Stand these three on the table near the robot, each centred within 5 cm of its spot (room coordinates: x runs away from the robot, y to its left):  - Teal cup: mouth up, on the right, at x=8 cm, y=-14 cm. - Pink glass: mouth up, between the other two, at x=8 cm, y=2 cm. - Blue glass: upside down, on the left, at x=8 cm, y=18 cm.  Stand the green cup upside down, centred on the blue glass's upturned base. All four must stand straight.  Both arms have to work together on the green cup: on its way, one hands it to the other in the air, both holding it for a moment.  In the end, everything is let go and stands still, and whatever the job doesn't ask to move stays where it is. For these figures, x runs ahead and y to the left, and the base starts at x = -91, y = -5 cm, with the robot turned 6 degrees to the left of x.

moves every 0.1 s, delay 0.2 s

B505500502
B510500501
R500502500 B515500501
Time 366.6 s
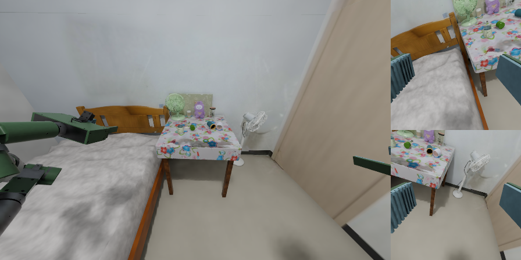C528 R618548307500537593596473510086e688558216 L405549355497538593594532490086e350575317 E500528

B518500501
B519500501
B519500501
B519500501
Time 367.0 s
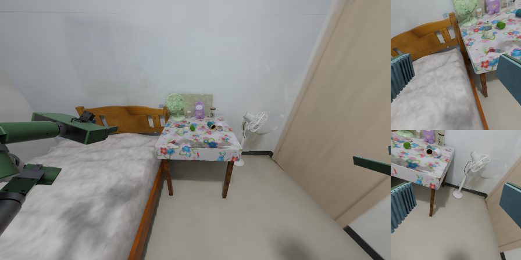C529 R618550309500537593596473511086e688559217 L404551357497538593594532490086e350577317 E500528

B519500501
B519500501
B519500501
B520500501
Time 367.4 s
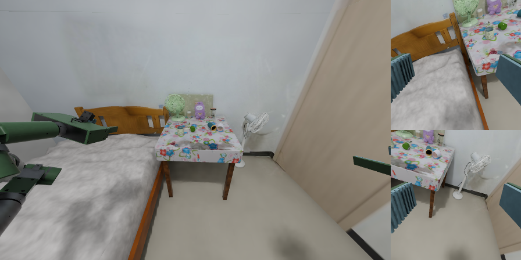C528 R618549308500537593596473511086e689559216 L405550355497538593594532490086e350576316 E500528

B520500501
B520500501
B519500501
B519501501
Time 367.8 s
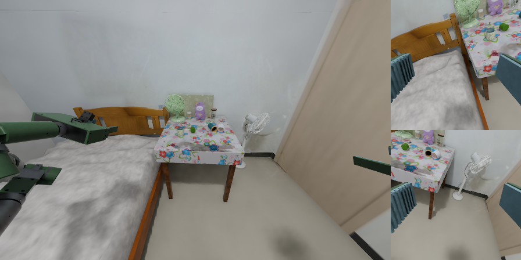C527 R618549307500537593596473511086e689558215 L405550355497538593594532490086e350576315 E500528

B519501501
B519501501
B519501501
B519501501
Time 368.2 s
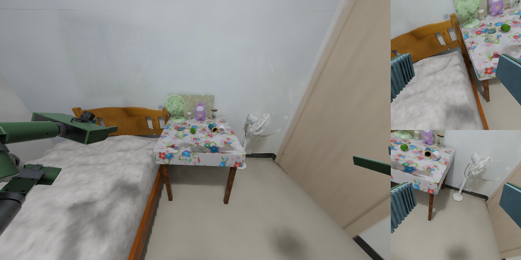C527 R618548308501537593596473510086e688557216 L405548358498538593594532489086e350574318 E500528

B519501502
B520501502
B520501501
B520501501
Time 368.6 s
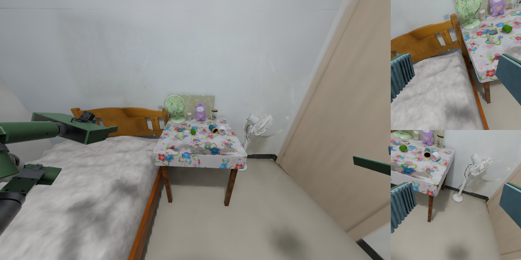C528 R617543310499537593596473512086e689552219 L403544355496538593594532491086e349570315 E500528

B519501501
B519501501
B519501501
B519502501
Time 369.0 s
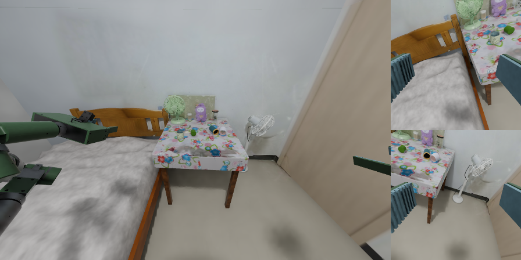C528 R619550305501537593596473510086e688560212 L405551354498538593594532489086e350577315 E500528

B520502501
B520502501
B520501501
B519501501
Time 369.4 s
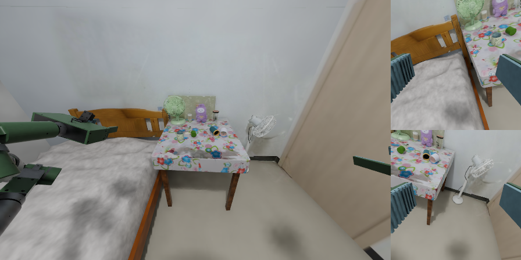C528 R618549309500537593596473511086e689558217 L404550355497538593594532491086e350576315 E500528

B519501501
B519501501
B519501502
B519501502
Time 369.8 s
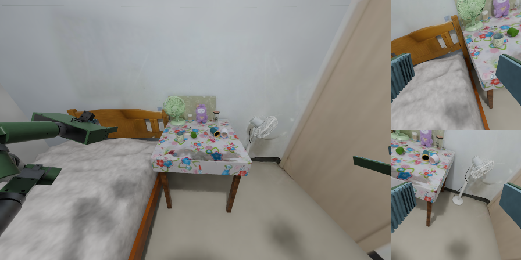C529 R620550307501537593596473510086e690559216 L406551356498538593594532490086e351577317 E500528

B519501501
B520501501
B520501501
B520502501
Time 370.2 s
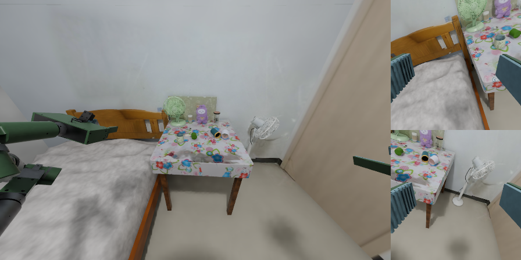C528 R620549308500537593596473511086e690558217 L406549355497538593594532490086e351575316 E500528

B519502501
B519502501
B519501501
B519501501
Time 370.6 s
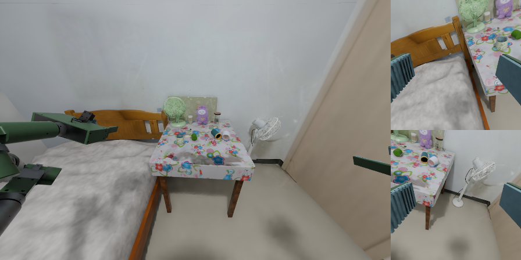C528 R618549308500537593596473510086e688558216 L405550357497538593594532490086e350575317 E500528

B520501501
B520501501
B520501501
B519501501
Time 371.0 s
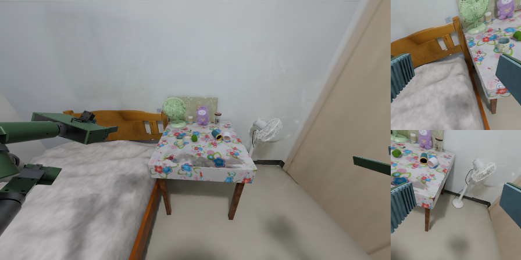C528 R616552307499537593596473511086e687561216 L401552353496538593594532491086e347578313 E500528

B519501501
B519501501
B519502501
B519502501
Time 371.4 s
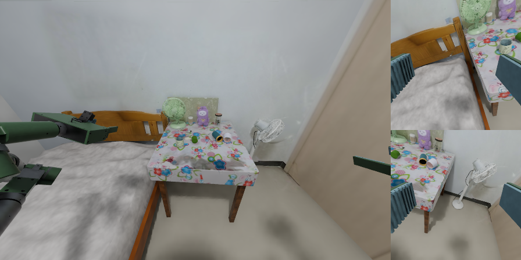C528 R615547308500537593596473511086e685557216 L401548356497538593594532490086e346574316 E500528

B519502502
B519501502
B520501501
B520501501
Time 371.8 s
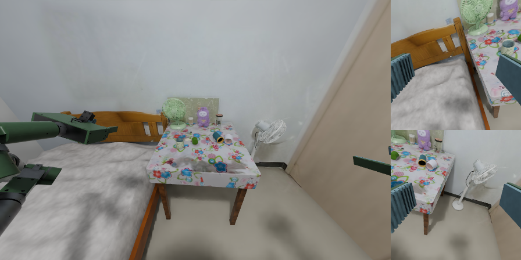C528 R621551309500537593596473510086e691560217 L407552357497538593594532490086e352578318 E500528

B520501501
B520501501
B519501501
B519501501
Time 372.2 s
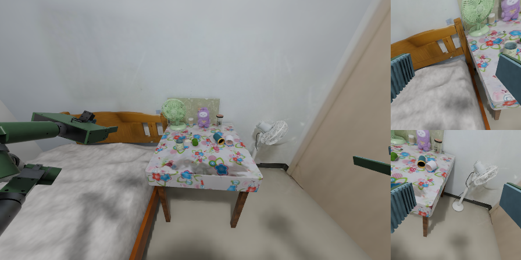C528 R619549310500537593596473511086e689558218 L405550358497538593594532490086e350576318 E500528

B519501501
B519502501
B519502501
B519502501
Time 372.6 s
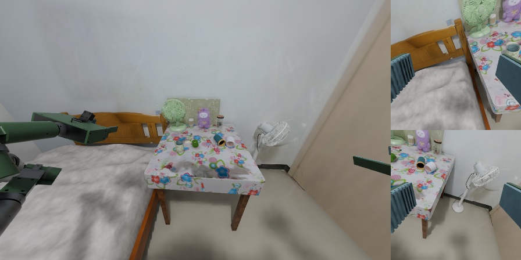C529 R621551311499537593596473511086e691560220 L406552357496538593594532491086e352578317 E500528

B519501501
B519501501
B520501501
B520501501
